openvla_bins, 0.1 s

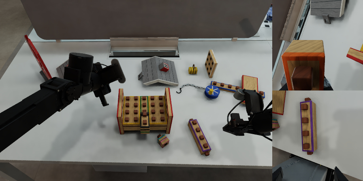R 298 119 609, -37 35 86, 93 8 37, 60. L -108 -46 709, 31 -20 93, 36 93 8, 31. Camera 701, -3 -64 -77

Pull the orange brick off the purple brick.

130 127 124 136 126 130 174 122 132 134 123 123 140 0
